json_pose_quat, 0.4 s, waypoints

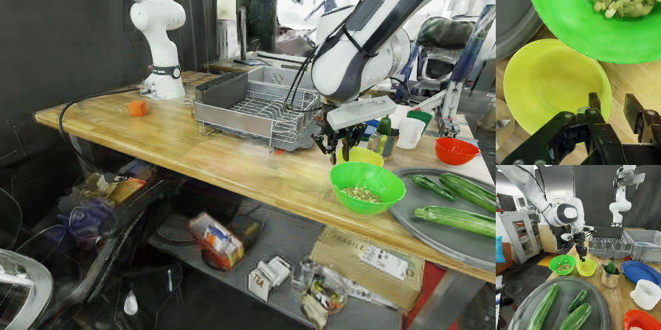R 615 48 54, -7 -21 -97, 27 94 -22, 30. Camera 193 541 407, 75 -39 -54, -45 -89 2
{"arm": {"position": [0.615, 0.048, 0.054], "rotation": [0.020, -0.141, -0.983, 0.111], "gripper": 0.030}}

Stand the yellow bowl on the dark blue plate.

{"arm": {"position": [0.615, 0.044, 0.038], "rotation": [0.016, -0.141, -0.984, 0.112]}}
